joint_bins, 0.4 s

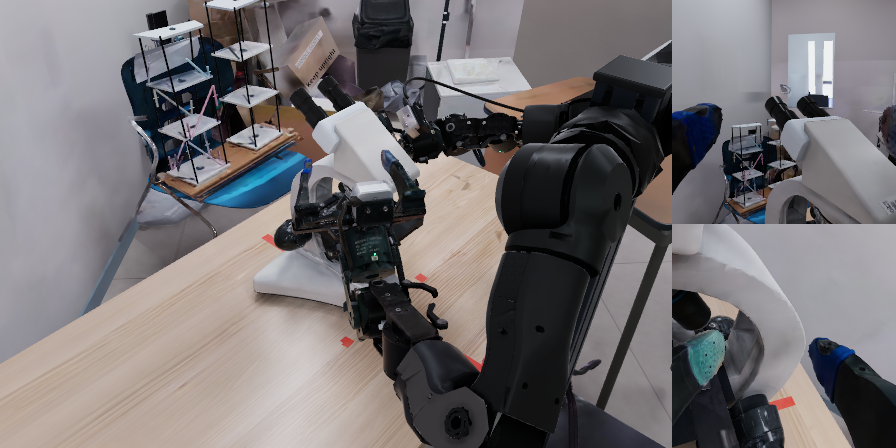R joints 42 35 -52 57 10 30 35, 417 -52 243, 51 86 -9, 80 -43 42, 54. L joints 19 -53 13 113 -39 -8 -46, 277 131 382, 69 -50 53, -59 -81 0, 93. Camera -135 617 768, 53 -59 -61, -75 -66 0

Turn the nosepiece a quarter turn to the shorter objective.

129 127 126 127 127 129 130 146 110 162 158 120 155 165 144 255
